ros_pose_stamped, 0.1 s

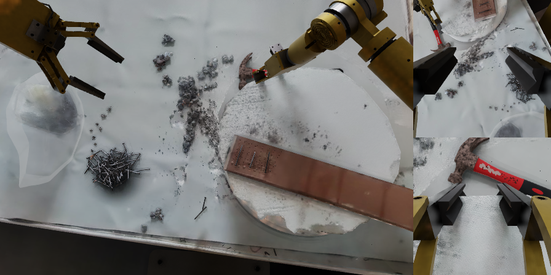R 633 -164 88, 34 16 -92, 42 -91 -1, 42. L 449 169 365, -2 -54 -84, -89 39 -22, 65. Camera 123 -70 896, 36 8 -93, 6 -100 -6
right_pose: {position: {x: 0.6328, y: -0.1636, z: 0.0883}, orientation: {x: -0.958, y: -0.210, z: -0.189, w: 0.045}}
right_gripper: {position: 0.0420}
left_pose: {position: {x: 0.4492, y: 0.1687, z: 0.3648}, orientation: {x: 0.501, y: -0.818, z: 0.235, w: 0.159}}
left_gripper: {position: 0.0647}

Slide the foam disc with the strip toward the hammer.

right_pose: {position: {x: 0.6237, y: -0.1697, z: 0.0873}, orientation: {x: -0.959, y: -0.209, z: -0.186, w: 0.044}}
right_gripper: {position: 0.0438}
left_pose: {position: {x: 0.4493, y: 0.1688, z: 0.3646}, orientation: {x: 0.501, y: -0.818, z: 0.235, w: 0.159}}
left_gripper: {position: 0.0665}
